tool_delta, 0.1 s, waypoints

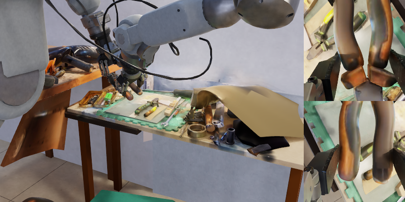R -66 369 1015, -6 75 66, 81 -35 47, 56. L -98 364 1069, 35 94 2, -83 32 -46, 48. Camera 474, 0 37 93, 100 0 0

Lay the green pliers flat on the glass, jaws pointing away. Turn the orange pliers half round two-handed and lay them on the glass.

R505483501490500525459 L503484498491500526490
